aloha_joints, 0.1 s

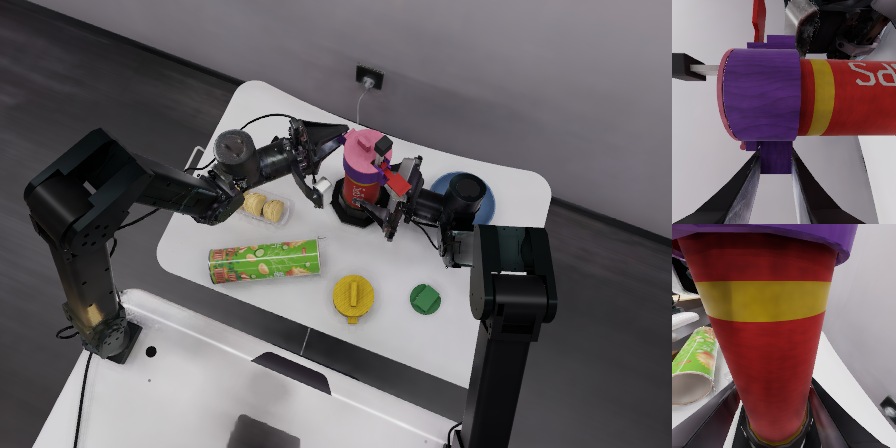R joints 19 142 69 61 -71 -14, 409 -7 93, 3 100 -6, 100 -3 1, 68. L joints -22 112 44 70 23 92, 435 53 207, 69 -72 -2, -3 1 -100, 31. Camera 75 -68 912, 28 10 -95, 34 -94 0
[-0.380, 1.963, 0.765, 1.219, 0.408, 1.601, 0.35, 0.325, 2.471, 1.197, 1.066, -1.234, -0.248, 0.78]

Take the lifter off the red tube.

[-0.380, 1.913, 0.778, 1.217, 0.409, 1.579, 0.00, 0.325, 2.478, 1.190, 1.058, -1.216, -0.245, 0.32]
